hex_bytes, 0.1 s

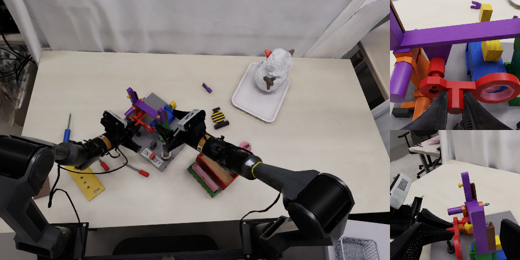R -11 658 326, -74 30 60, 66 16 73, 70. L -125 784 362, 55 49 68, 78 0 -62, 14. Camera 859, 10 91 41, 99 -11 0

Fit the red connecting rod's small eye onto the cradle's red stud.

8008008008008008004AD80B802814800800800FFF
